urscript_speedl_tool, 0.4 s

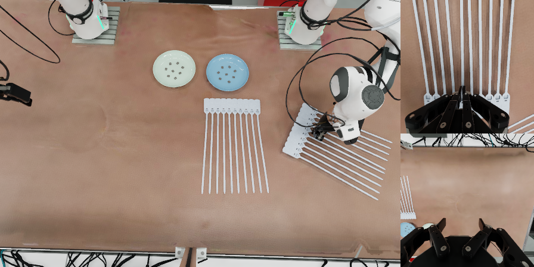R -497 614 289, 0 100 9, -100 -1 5, 89. L 501 985 334, -1 100 1, -48 1 -88, 6. Camera 1022, 1 95 31, 100 -1 0

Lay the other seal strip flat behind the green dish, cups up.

speedl(in_tool([0.000, 0.000, 0.000, 0.00, 0.00, 0.00]), a=5) # right
rq_move(0) # right
speedl(in_tool([-0.212, 0.091, -0.087, 0.00, 0.00, 0.38]), a=5) # left
rq_move(255) # left
